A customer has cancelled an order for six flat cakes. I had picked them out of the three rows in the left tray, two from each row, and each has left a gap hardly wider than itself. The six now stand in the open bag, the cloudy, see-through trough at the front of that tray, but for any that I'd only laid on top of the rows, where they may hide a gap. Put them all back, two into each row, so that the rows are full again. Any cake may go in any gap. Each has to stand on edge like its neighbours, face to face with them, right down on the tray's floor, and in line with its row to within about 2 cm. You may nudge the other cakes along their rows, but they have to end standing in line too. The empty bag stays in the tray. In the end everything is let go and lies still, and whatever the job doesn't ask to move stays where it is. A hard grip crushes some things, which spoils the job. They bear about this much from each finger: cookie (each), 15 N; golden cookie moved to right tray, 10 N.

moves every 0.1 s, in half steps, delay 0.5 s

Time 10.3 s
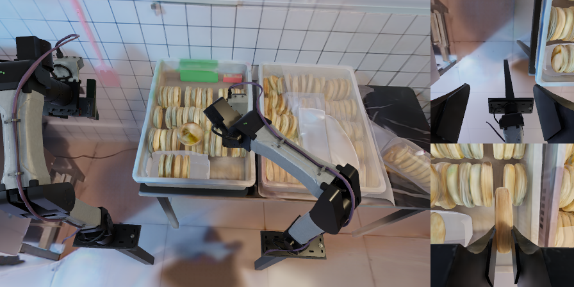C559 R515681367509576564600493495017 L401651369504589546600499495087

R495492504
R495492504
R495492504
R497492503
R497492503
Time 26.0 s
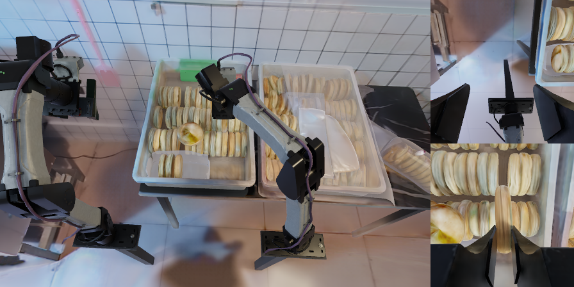C559 R507678390508578562600493496017 L401651369504589546600499495087

R495484525510498511500
R495482525510500511500
R492480520510500511500
R489478516510500511500
R488476514510498511500
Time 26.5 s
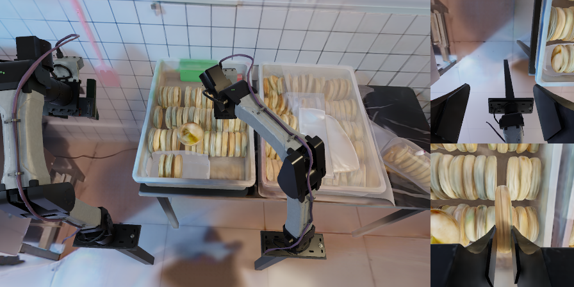C559 R509682393507578562600494497017 L401651369504589546600499495087

R488474514509498510500
R488474514509498510500
R488472514510500511500
R490474514509500510500
R493476511507500508500
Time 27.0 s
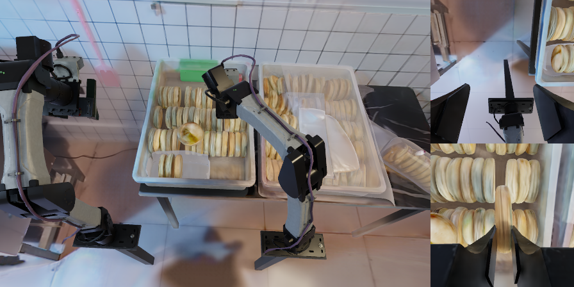C559 R510683394507578562600494497017 L401651369504589546600499495087

R496482508506500504500
R496490506
R497492503
R497494503
R497496503
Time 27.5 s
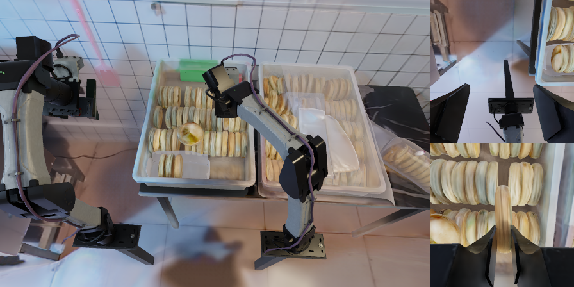C559 R509681395504577564600497498017 L401651369504589546600499495087

R498496501
hold
hold
hold
hold
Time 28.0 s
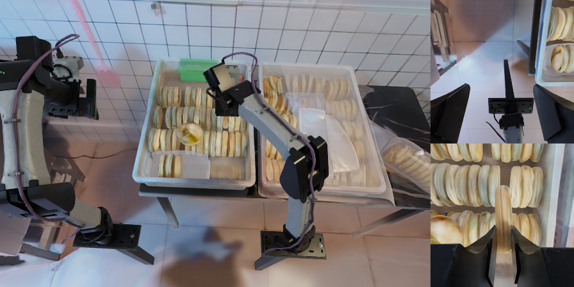C559 R508680396503576565600498497017 L401651369504589546600499495087

R503504522
R505504547
R505510568
R509536579492500496500
R508570563485498492500
R504584545482496489500
R500586519482496491500
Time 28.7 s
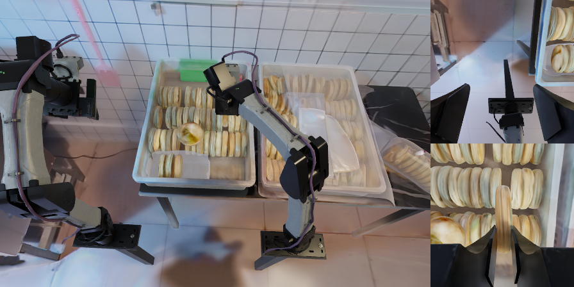C559 R508677397502574567600500497017 L401651369504589546600499495087

R497582509485496492500
R497584503487496494500
R499594503487498494500
R500600500487498494500
R499590503491498497500
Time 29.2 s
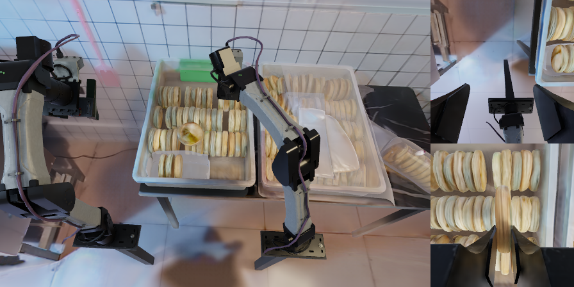C559 R509676411502571570600502496017 L401651369504589546600499495087

R497590505493498498500
R499594504493498498500
R499594504
R499590503
R499576504
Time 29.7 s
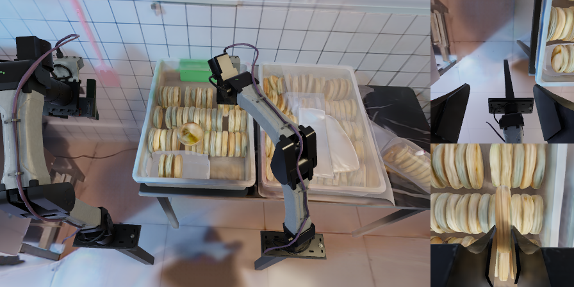C559 R509684411502574568600500496017 L401651369504589546600499495087

R503572501
R504568499
R504570494495500497500
R504560494492500496500
R504554494495500497500
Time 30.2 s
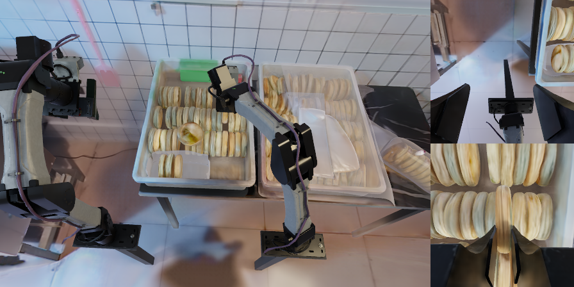C559 R509695411502574567600500497017 L401651369504589546600499495087

R504552494495500497500
R506560492492500496500
R507558489492500496500
R508556491492500496500
R507554489492500496500
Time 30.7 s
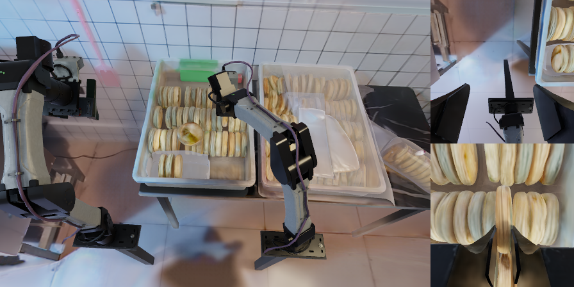C559 R509700411502574568600500497017 L401651369504589546600499495087

R508546491492500496500
R508544491492500496500
R508542491492500496500
R507544489492500496500
R507544489492500496500
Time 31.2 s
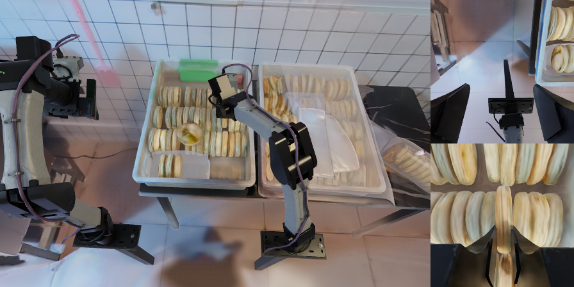C559 R509703411502573568600501497017 L401651369504589546600499495087

R508538491492500496500
R504526494495500497500
R502520499
R502518499
R501516497
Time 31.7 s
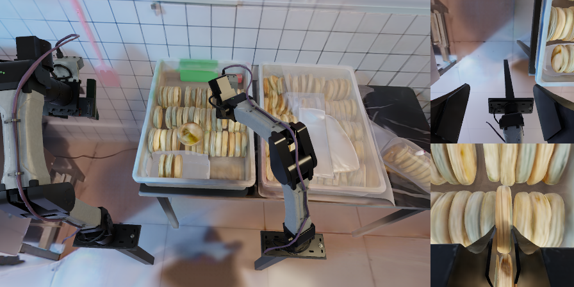C559 R509705411502573568600501497017 L401651369504589546600499495087

R501512497
R501506497
hold
hold
R500500500498498501509
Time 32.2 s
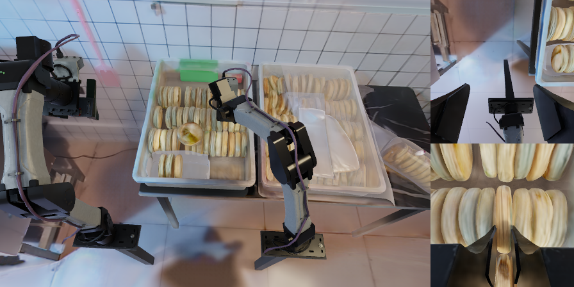C559 R510708410502574567600500497017 L401651369504589546600499495087

R500500500500500500509
R500500500500500500506
hold
R499478498
R499456496
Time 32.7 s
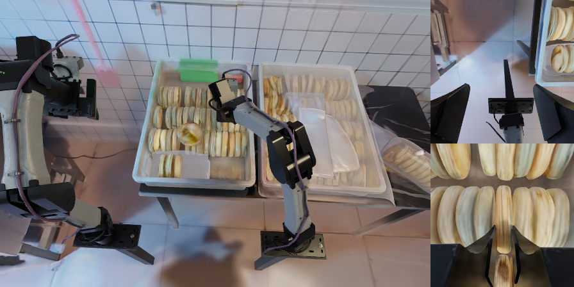C559 R510709410503575566600499497018 L401651369504589546600499495087

R498428488
R500404481
R496390461
R492378444
R473392425
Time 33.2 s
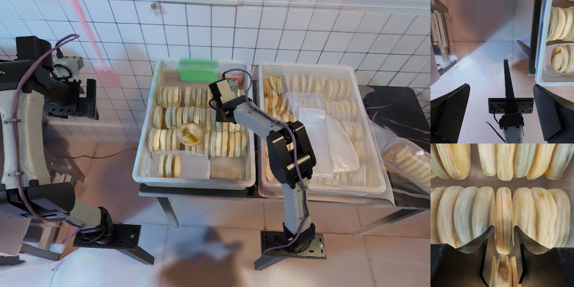C559 R510709410502575566600500497025 L401651369504589546600499495087

R457408413500502500500
R451434409
R474452433499506498500
R480456437501508497500
R477452436504510499500
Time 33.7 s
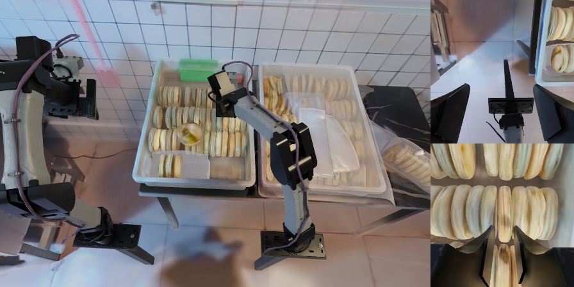C559 R509699408502576565600499498025 L401651369504589546600499495087

R467448425506510498500
R473448435506508500500
R472446433506510500500
R477446436507512502500
R471446430506512500500
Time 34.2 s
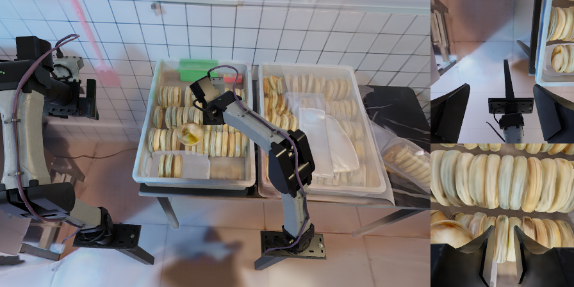C559 R498695397500578563600499502025 L401651369504589546600499495087

R479446442506510500500
R474448439506510500505
R478458438504510499505
R471466430503510497500
R479474442503508495500
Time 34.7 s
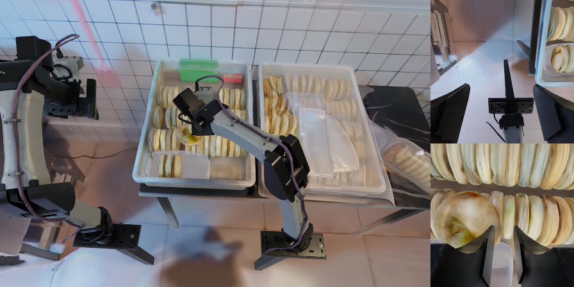C559 R488695384501578562600498501025 L401651369504589546600499495087

R479484442502510493500
R479498442501512491500
R472502433501510489500
R481500443501508489500
R490504451501508491500
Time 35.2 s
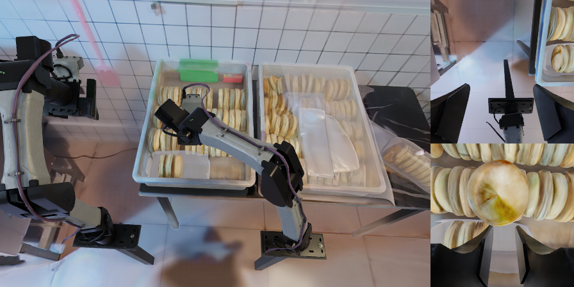C559 R477690373498577564600502501030 L401651369504589546600499495087

R500508462501510491500
R499510465503510491500
R500510468503508489500
R505512475503506491500
R513510487503506491500
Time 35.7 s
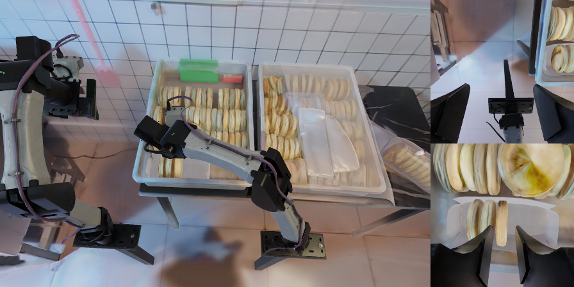C559 R467690362497577563600503502030 L401651369504589546600499495087

R520510496503508491500
R523516494505506488500
R523522494505506488500
R522524495505506488500
R514518498506504492500
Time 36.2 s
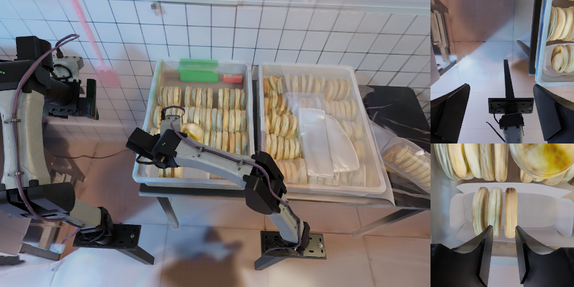C559 R463694357498578562600503500030 L401651369504589546600499495087

R510510499506504494500
R510508499506504494500
R510502499506504494500
R512500498506504494500
R514502498506504494500
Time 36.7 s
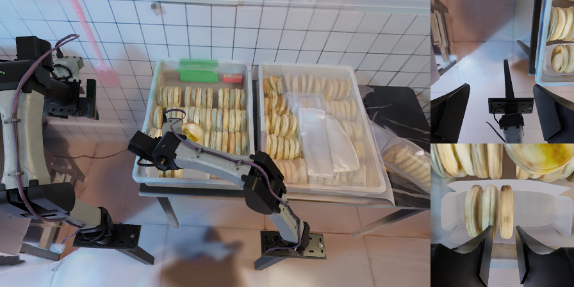C559 R465697356501579562600500498030 L401651369504589546600499495087

R514502498506504494500
R511498496504504494500
R506494498
R506494498
R506494500
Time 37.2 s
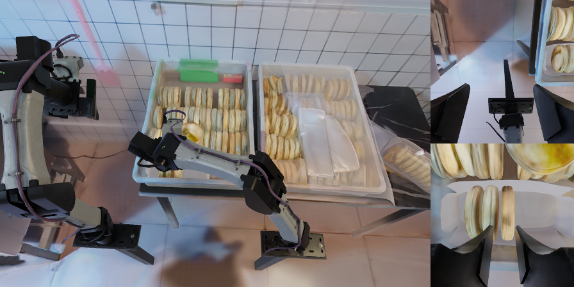C559 R464698356501578562600501498030 L401651369504589546600499495087

R504496499
R504496499
R504496499
R502496499
R500496500
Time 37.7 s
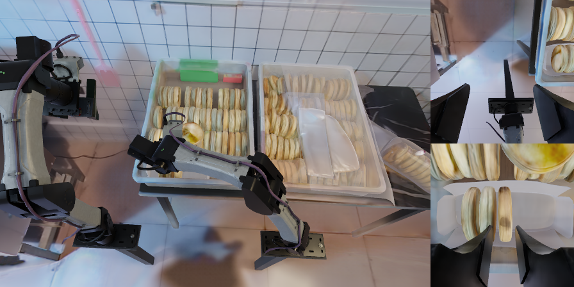C559 R465699356503577564600499496030 L401651369504589546600499495087

hold
hold
hold
hold
R502506499500496500500
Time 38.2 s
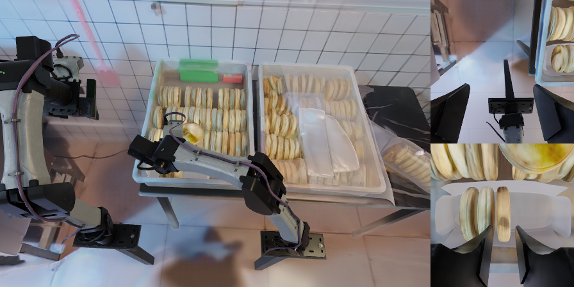C559 R466699356504577564600498496030 L401651369504589546600499495087

R506510500500494500500
R506522500500494500500
R504530501
R495524504500496506500
R491520505501496510500
R491518505501498510500
R490516503501498510500
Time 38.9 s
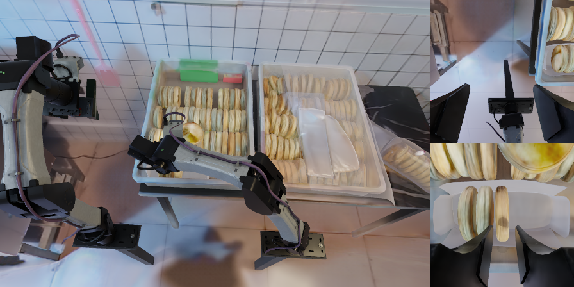C559 R467700356505577564600496497030 L401651369504589546600499495087

R490508503501498510500
R492506502501498510500
R496502501501498508496
R498500501501496508500
R496496501501498508495
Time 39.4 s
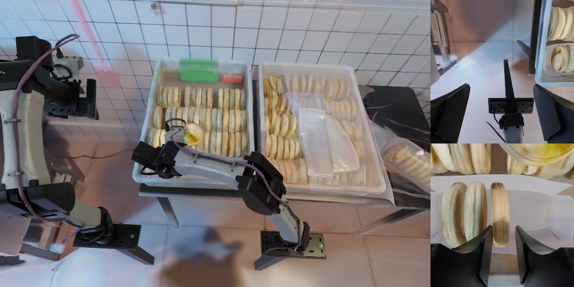C559 R468706355506577563600494498030 L401651369504589546600499495087

R496492501501498508495
R494488502501498510495
R494488502501498510495
R494488502501498508495
R496486501500498506495
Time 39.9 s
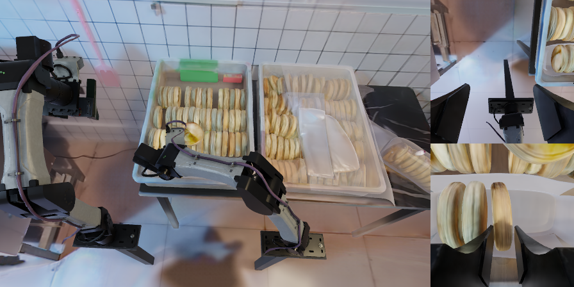C559 R468709355506577563600494498026 L401651369504589546600499495087

R498486501500498506495
R498488501501498504495
R499460503501500504495
R497436503501500504507
R497402503
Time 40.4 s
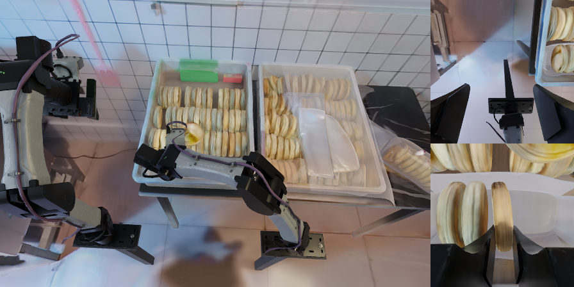C559 R468709355504577564600496498020 L401651369504589546600499495087

R503378501
R513368500
R525374498498500492500
R539380508498500488500
R547392521499502484500
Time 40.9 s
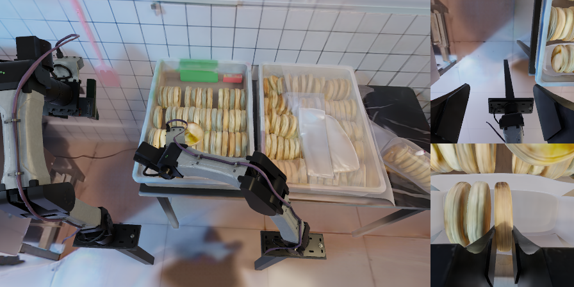C559 R466705355501577564600499499018 L401651369504589546600499495087

R557440540500502479500
R562494555499502471500
R563530566500502466500
R543532549500500473500
R533528557504498480500
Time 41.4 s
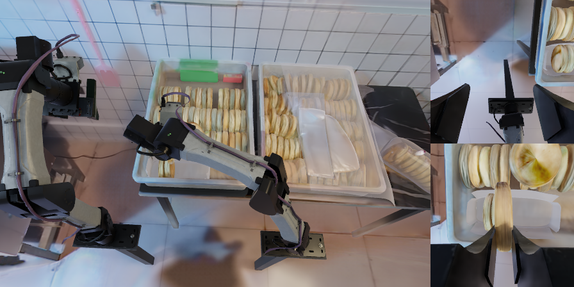C559 R464674358493574567600509500018 L401651369504589546600499495087

R530528566508498485500
R530520581514500491500
R522496568516500499500
R520474573521500506500
R519468578523498507500
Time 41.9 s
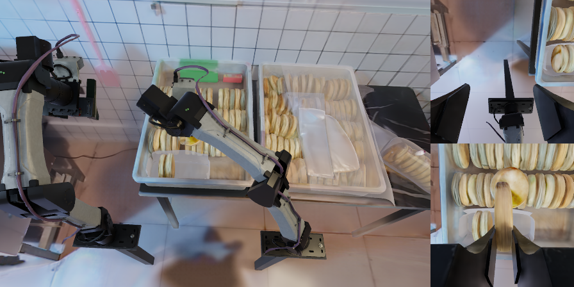C559 R475665369499573569600503498018 L401651369504589546600499495087

R524476587523498505500
R517484572518500505500
R516490575518500505500
R514494575520498504500
R519496584520498504500
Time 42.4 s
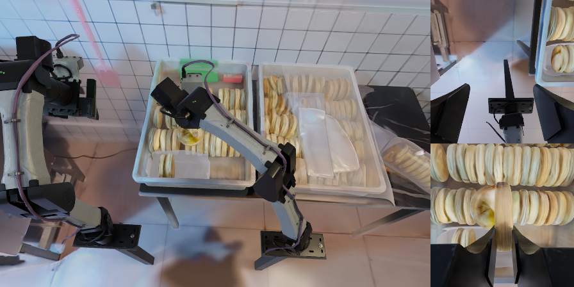C559 R482671381504571570600496498018 L401651369504589546600499495087

R512488570519498506500
R511492572520498508500
R507502567518496509500
R507508565517496507500
R503504562518496509500
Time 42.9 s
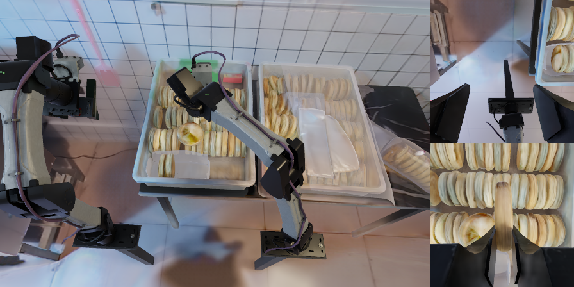C559 R490672394506566575600495497018 L401651369504589546600499495087

R496492552516496510500
R491492543516496510500
R487492538513496508500
R490500533513498506500
R492500532511498507500
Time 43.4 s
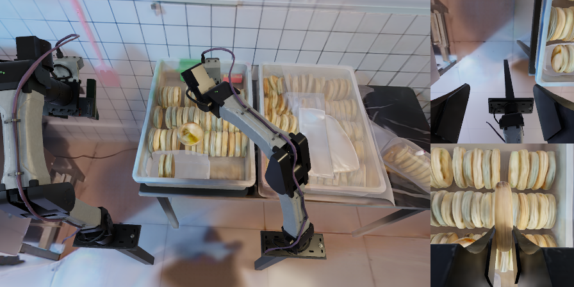C559 R496676405507562579600494496018 L401651369504589546600499495087

R491504530511498507500
R491502530509498508500
R490502528509498508500
R490502528509500508500
R488504523508500506500
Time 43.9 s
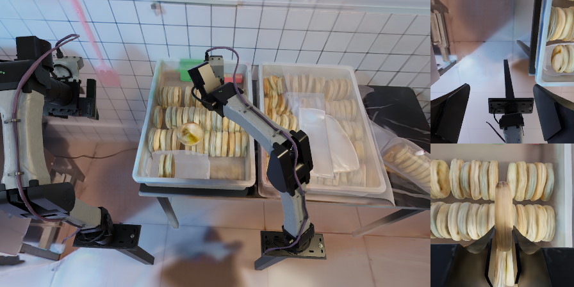C559 R498678410505558581600495497018 L401651369504589546600499495087

R487502519508498506500
R487502517506498504500
R486500515506498504500
R487494517506500506500
R487494517506500506500
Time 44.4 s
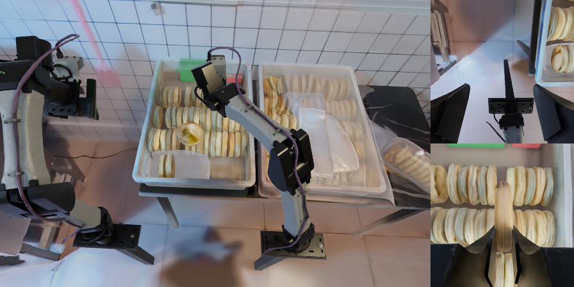C559 R499679413505557582600496497018 L401651369504589546600499495087

R488496514506500504500
R489498512
R492502509
R494504506
R496506506
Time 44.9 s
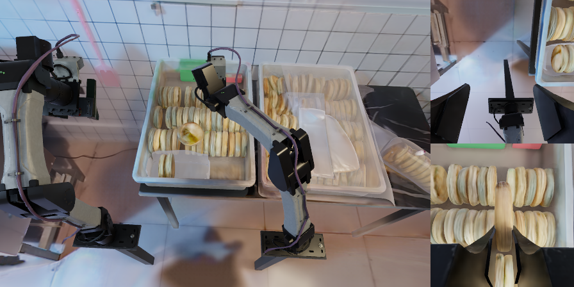C559 R499679414504556583600496497018 L401651369504589546600499495087

R495506504
R497508503
R498508501
R499504498
hold
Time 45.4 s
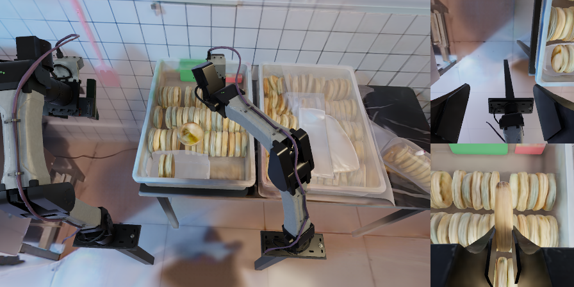C559 R498678415503554584600498497018 L401651369504589546600499495087

hold
hold
R503502522
R504504545
R507510565
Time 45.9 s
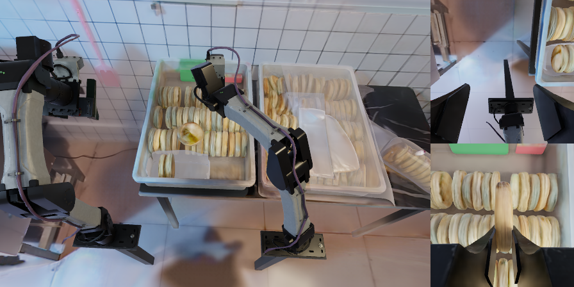C559 R498679416503554584600498497018 L401651369504589546600499495087

R513520572
R515528571492498496500
R513530565492496494500
R511536547489494493500
R508542531489494491500
R506552511487494492500
R504556499489496493500
